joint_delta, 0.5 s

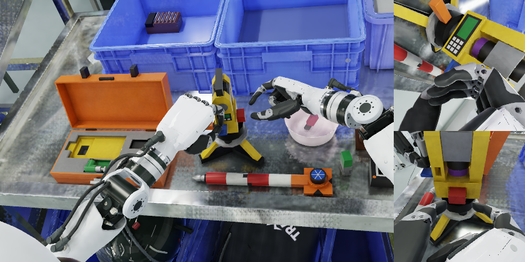R joints -69 -36 73 -56 -51 0 30, 604 -115 116, -12 92 -37, 99 13 0, 31, tips 14 99 191, 12 159 201, -3 112 149, -21 118 147, -39 122 154. L joints -43 14 -45 -102 -54 20 -27, 547 -56 131, 26 -73 -62, 60 -38 70, 0, tips 74 121 176, 66 149 181, 66 116 142, 83 113 134, 100 129 128. Camera 3 -176 721, 66 21 -72, 10 -98 -19

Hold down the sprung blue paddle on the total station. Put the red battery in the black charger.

R521491502407501546403506t500501500i500499500 L512516506512526454533500t500499500i500500500
